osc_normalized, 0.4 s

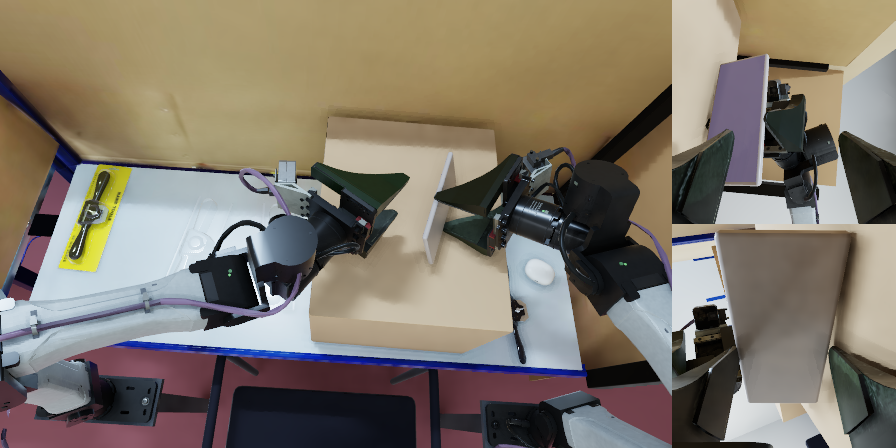R 291 -174 281, 50 79 -36, -16 -32 -93, 76. L 276 -78 338, 81 -57 -8, 9 -2 100, 86. Camera 1 -5 860, 40 0 -91, 6 -100 3

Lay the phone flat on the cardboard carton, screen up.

[-0.101, 0.124, 0.055, 0.177, 0.007, 0.003, -0.14, 0.000, 0.000, 0.000, 0.000, 0.000, 0.000, -1.00]
